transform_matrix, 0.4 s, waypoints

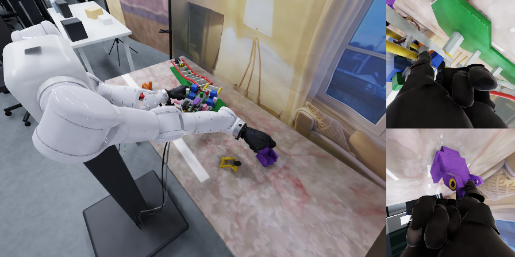R 612 -349 103, 84 -21 -50, 24 97 -1, 8, tips -7 -140 175, -8 -162 177, -18 -134 104, -4 -136 98, 14 -135 95. L 519 100 123, 44 -90 0, 90 44 -1, 23, tips 12 137 193, 11 171 182, 1 131 108, 14 131 99, 30 132 94. Camera 39 -550 773, 39 54 -75, 81 -59 0
right matrix: -0.484 0.240 0.841 0.612 0.115 0.971 -0.211 -0.349 -0.867 -0.005 -0.498 0.103; gripper: 0.008; thumb: -0.007 -0.140 0.175; index: -0.008 -0.162 0.177; middle: -0.018 -0.134 0.104; ring: -0.004 -0.136 0.098; little: 0.014 -0.135 0.095
left matrix: -0.011 0.897 0.442 0.519 -0.004 0.442 -0.897 0.100 -1.000 -0.011 -0.001 0.123; gripper: 0.023; thumb: 0.012 0.137 0.193; index: 0.011 0.171 0.182; middle: 0.001 0.131 0.108; ring: 0.014 0.131 0.099; little: 0.030 0.132 0.094

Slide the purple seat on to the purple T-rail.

right matrix: -0.486 0.240 0.840 0.612 0.116 0.971 -0.210 -0.349 -0.866 -0.005 -0.500 0.103; gripper: 0.000; thumb: -0.007 -0.141 0.175
left matrix: -0.013 0.896 0.444 0.532 -0.004 0.444 -0.896 0.107 -1.000 -0.013 -0.002 0.123; gripper: 0.011
